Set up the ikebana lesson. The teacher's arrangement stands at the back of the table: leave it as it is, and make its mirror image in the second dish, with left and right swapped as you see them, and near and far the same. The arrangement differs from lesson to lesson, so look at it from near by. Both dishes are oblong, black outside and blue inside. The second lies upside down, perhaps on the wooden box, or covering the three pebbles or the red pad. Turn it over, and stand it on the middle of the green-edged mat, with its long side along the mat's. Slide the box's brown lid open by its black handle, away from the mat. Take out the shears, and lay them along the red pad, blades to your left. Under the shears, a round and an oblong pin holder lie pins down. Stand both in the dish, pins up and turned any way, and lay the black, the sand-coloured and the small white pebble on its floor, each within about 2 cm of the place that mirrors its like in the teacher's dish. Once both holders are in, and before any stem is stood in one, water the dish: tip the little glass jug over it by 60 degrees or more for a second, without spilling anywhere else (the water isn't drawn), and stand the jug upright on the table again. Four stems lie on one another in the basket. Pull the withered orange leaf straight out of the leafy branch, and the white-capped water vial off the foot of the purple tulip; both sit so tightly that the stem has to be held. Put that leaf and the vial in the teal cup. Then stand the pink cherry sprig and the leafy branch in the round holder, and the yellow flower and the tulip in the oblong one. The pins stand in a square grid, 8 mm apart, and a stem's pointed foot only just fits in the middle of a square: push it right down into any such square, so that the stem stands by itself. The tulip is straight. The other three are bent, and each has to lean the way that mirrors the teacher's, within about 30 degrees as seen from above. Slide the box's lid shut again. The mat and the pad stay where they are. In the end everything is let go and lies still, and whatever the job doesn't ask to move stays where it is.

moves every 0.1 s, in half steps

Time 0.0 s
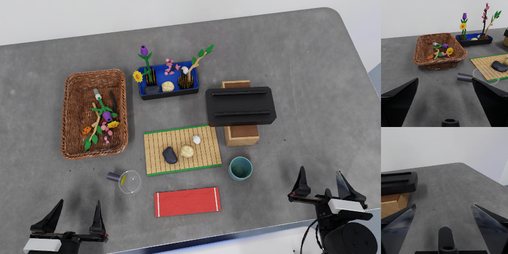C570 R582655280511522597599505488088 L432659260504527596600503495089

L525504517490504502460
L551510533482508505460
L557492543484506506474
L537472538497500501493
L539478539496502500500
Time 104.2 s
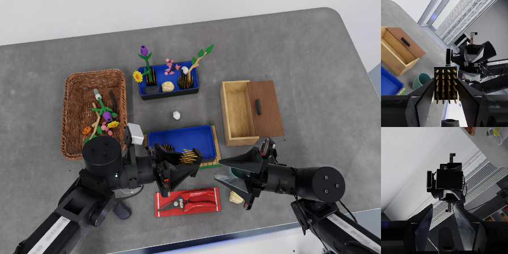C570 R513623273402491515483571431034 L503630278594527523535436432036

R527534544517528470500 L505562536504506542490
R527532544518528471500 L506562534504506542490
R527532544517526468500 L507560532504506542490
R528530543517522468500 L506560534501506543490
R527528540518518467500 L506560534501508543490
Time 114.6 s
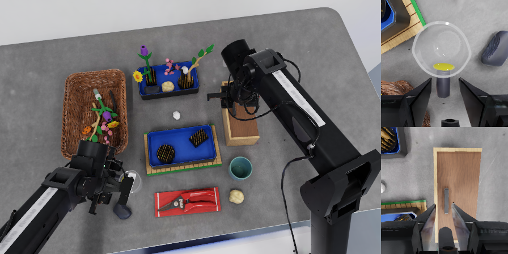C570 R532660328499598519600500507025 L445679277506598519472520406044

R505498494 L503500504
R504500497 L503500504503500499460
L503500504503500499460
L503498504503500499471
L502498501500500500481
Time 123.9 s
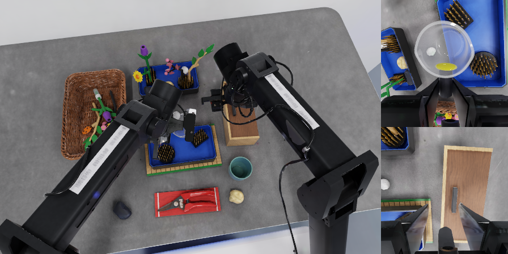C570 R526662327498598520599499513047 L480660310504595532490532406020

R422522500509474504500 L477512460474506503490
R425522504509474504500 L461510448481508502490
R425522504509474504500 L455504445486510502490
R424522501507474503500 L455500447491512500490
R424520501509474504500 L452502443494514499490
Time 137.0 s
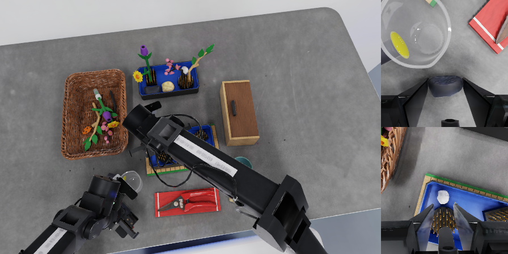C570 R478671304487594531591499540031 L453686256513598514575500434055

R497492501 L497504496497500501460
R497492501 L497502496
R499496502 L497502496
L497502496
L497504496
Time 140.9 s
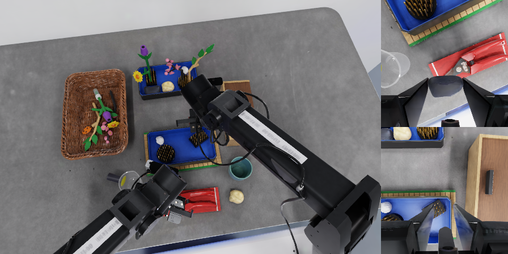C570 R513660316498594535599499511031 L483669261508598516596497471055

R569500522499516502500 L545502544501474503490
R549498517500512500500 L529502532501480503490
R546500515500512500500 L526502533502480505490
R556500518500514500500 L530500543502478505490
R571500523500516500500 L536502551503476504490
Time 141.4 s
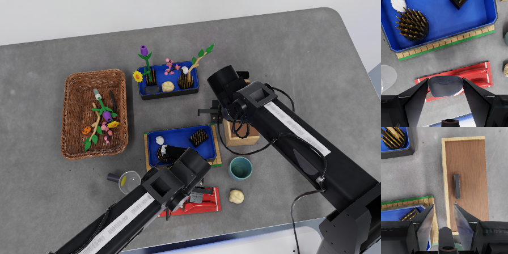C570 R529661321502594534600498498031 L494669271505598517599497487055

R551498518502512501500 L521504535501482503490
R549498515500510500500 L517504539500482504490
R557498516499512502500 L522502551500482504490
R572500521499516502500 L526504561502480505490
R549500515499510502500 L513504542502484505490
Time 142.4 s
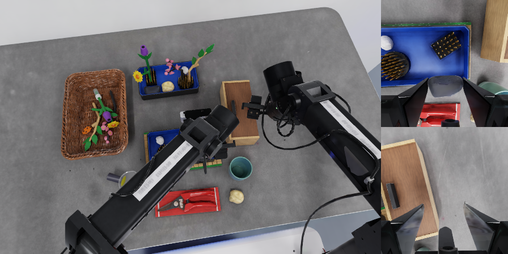C570 R557661319508595532599497484062 L508669294502598518599496511055

R524500432492484503500 L502522528501492507490
R509500431495484502500 L498528519501494507490
R491502427493482501500 L493530510502496505490
R480502426492482503500 L492532507
R486500451495488502500 L494522508
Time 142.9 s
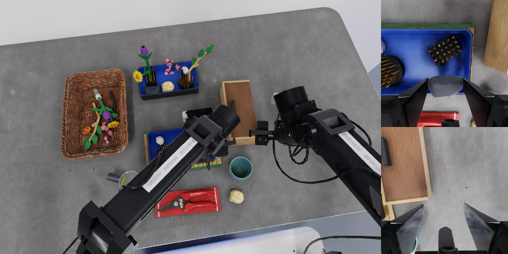C570 R558660303504596528600497494062 L508674296500599517599497513055

R483502447495490502500 L493522510
R478502436495488502500 L494532508
R474502425492486503500 L492542507
R481502447495490502500 L495532506
R476508448495492502500 L495520506
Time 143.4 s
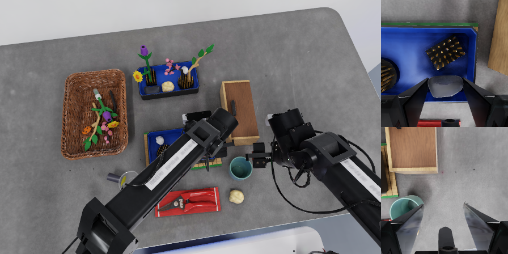C570 R554661289502597525600497505062 L508679297501598518599497514055

R467512440495490502500 L495510506
R462514431492490503500 L494510504
R476508453495494502500 L494510504
R471514459495496502500 L494508504
R458520453495494502500 L495504502
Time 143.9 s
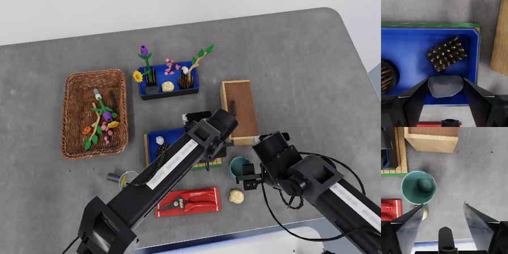C570 R547664276500598521599498512062 L508680297499598518599498514055

R453524446495494502500
R465516461
R472514471499498502500
R472514475
R474512476497498501500
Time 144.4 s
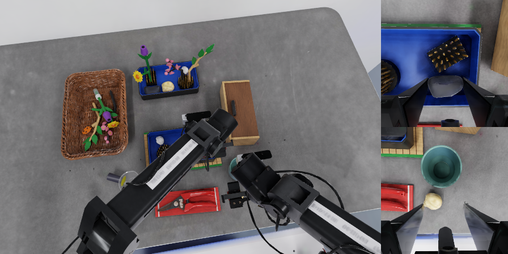C570 R538669268498598519599499516062 L508680297499598518599498514055

R479510479
R484510483498498499500
R487508485
R488506488
R490506489500500500500
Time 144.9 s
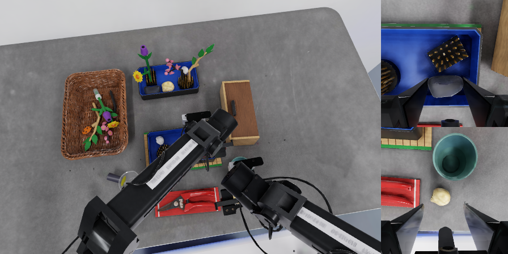C570 R535671264498598518598499518062 L508680297499598518599498514055

R490506489
R490506489498498499500
R493504492
R498502495
hold
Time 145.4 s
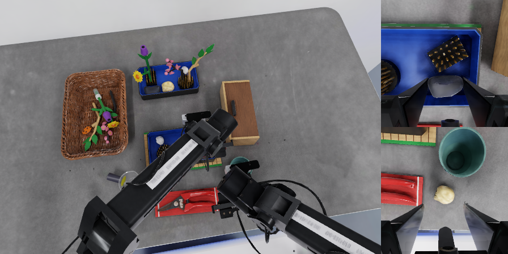C570 R533672263498598518598499519062 L508680297499598518599498514055

hold
hold
L500500500500500500514
L500500500500500500507
L500500500500500500505
hold
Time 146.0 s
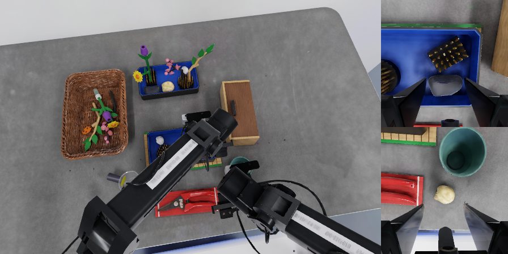C570 R533672262498598518598499519062 L508680297499598518599499514063

L500478496
L503456490
L489440486499498502500
L475436483497496501500
R499512506489496499500 L451448481497492501500
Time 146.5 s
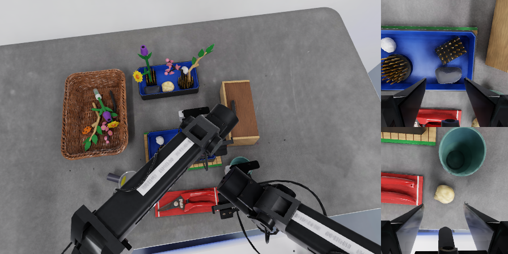C570 R533672262498598517598498519062 L506671296498598518599499515063

R498524513479492497500 L436460485498488499500
R498522514479490497500 L443472490498490499500
R496522509485490499500 L449474491500490500500
R497526507487492498500 L443472488500490500500
R497524507489494499500 L450472489501492498500
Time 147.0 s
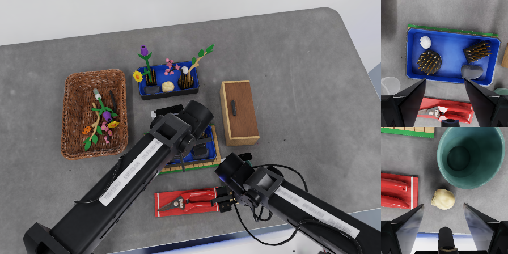C570 R534679264501600502597498523062 L490662293496598518597499525063

R497526507495496502500 L470484497
R496532505 L495496497
R496532503 L504500497
R496526503 L505498498
R496512503 L504498497
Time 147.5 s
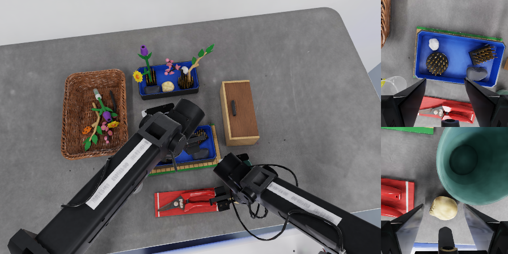C570 R533685265501600501597499523062 L487661293496598518596499527063

R496506503 L504498497
R499502502500498500460
R499502502500498500460
R499500502500498500460
R499500502500498500460
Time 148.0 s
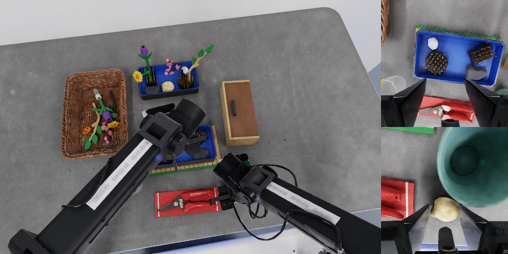C570 R533685265501600501597499524043 L488661293497598518596498527063

R499500502500498500460
R499500502500500500460
hold
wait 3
R500488500
R500474500
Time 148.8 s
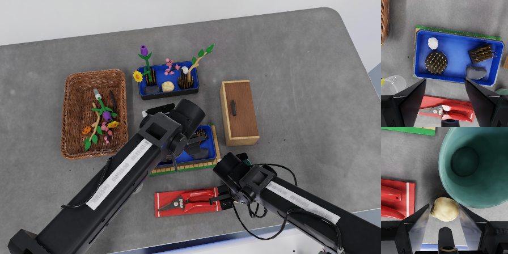C570 R533684265500600501597499524043 L488661292497598518596498527063

R501468498
R502470496
R504476497
R502478496
R502480496
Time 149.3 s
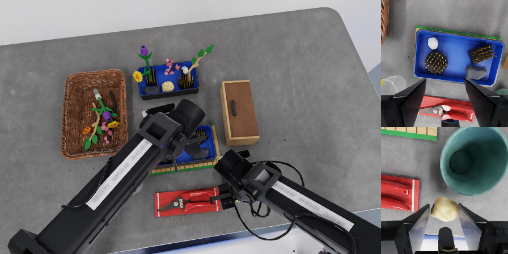C570 R533679265500600501597499524043 L488661292497598518596498527063

R501482498
R501482498
R501482498
R501488498
R501494498
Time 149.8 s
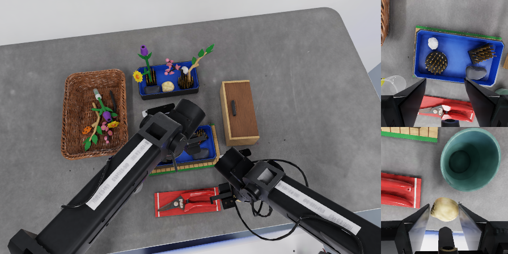C570 R533676265500600501597499524043 L488661292497598518596498527062

R501496498
R501496498
hold
hold
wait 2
L479502479502506501500
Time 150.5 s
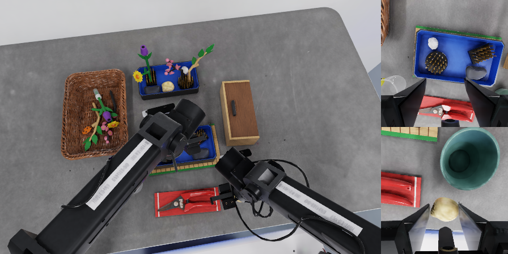C570 R533675265501600501597499524043 L487661291497598518596499526062

L461502457506512501500
L460500459510514498500
L460502463514514498500
L456504459513516500500
L459500465513514502500
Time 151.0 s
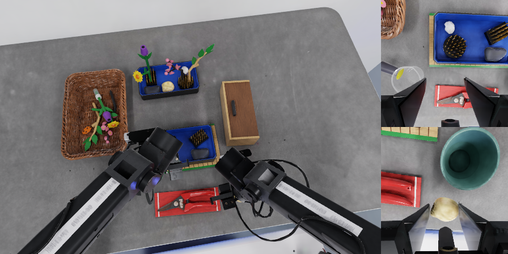C570 R533675265500600501597499524043 L477661279500597524599497515062

R484478515500492500490 L460500467513514500500
R467458526500486500490 L457502461512514499500
R461452530500482500490 L457500461511514501500
R461460530499478497490 L457500459512516499500
R458468533497476496490 L455502456513518500500
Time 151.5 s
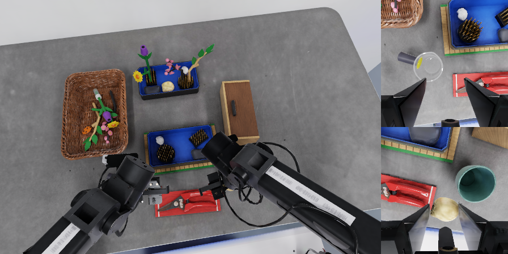C570 R525666271499600502594500533043 L467661269503595530600495505062

R460476532499478497490 L459500460512516499500
R459488534499476497490 L480500481507510499500
R452496539497474496490
R449500542499474497490 L503500504
R450504540499472497490 L503500504
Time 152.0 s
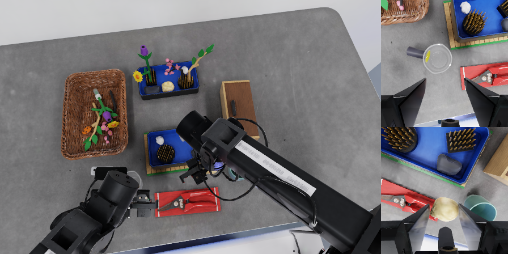C570 R512662282499600502585500552043 L462661263505594534600495498062

R447508541499472497490
R450512540499474497490
R452522539497474496490
R452530539497474496490
R457534535497476496490
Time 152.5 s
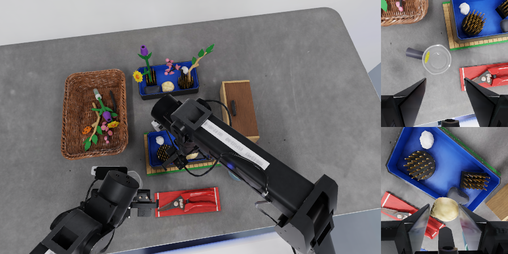C570 R500665292500600502574499567043 L462661264506594535600495498062

R468536525498482499490
R479540516498486499490
R487530509498492499490
R493530505
R496532503
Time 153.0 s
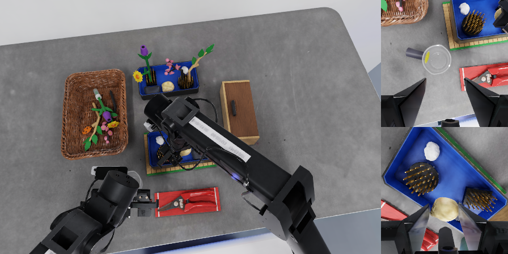C570 R495672296500600501568499573043 L462661264506594535600495498062

R497532501
R497528501
R497526501
R498526499
R498526499
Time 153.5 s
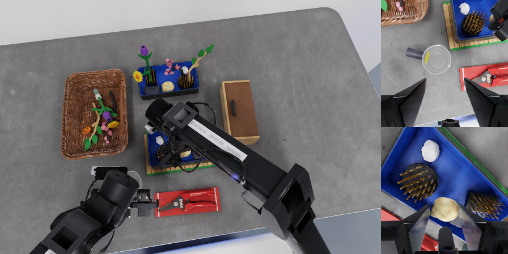C570 R495676296500600502568499573043 L462661264506594535600495498062

R498526499
R498526499
R499522497
R501516498
R500512500
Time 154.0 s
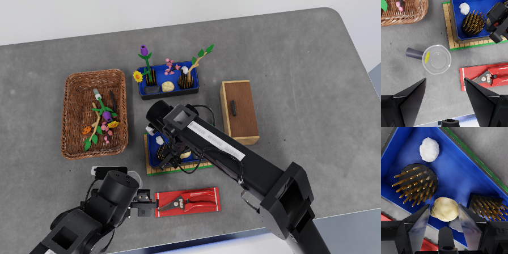C570 R495679296500600502568499573043 L462661264506594535600495498062

R500512500
R500512500
R498510499
R501508498
R501504498
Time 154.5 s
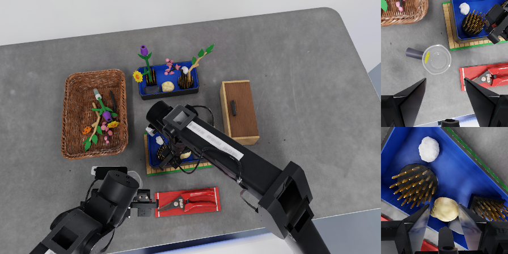C570 R495680296501600501568499574043 L462661264506594535600495498062

hold
hold
hold
R500500500500500500514 L500500500503540517460
R500500500500500500507 L500500500505580531460
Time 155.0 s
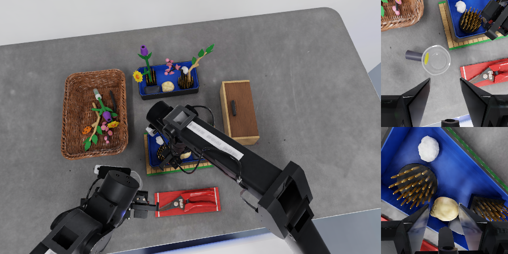C570 R495680296501600501568499574044 L462661264506594535600498491049

R500500500500500500505 L500500500507604541471
L500500500508612544490
R499482497 L499498502508614544500
R501464498 L499498502508612544500
R501448498 L500498500508612544500
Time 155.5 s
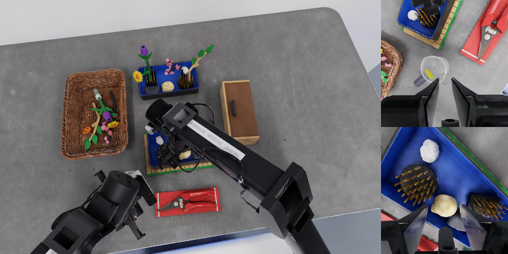C570 R495676297500600501568499574051 L461661263505594534547528416021

R502442496 L500500500508614544500
R502462496 L488502525505582531500
R503484495 L475502552502552519500
R502496496 L470500568504534511500
R500496500 L485498544502524505500
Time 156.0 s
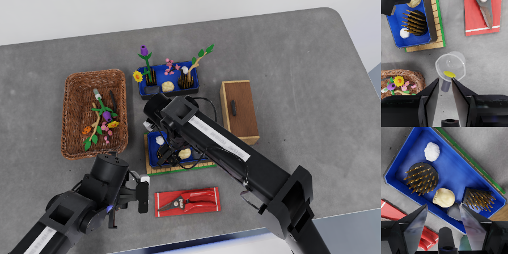C570 R495671296501600501568499574051 L455662273503594535495535406021

R500496500 L486500542502522505500
R500496500 L479500552499524506500
L470502566501526507500
L484500541500520504500
L485502540500522504500
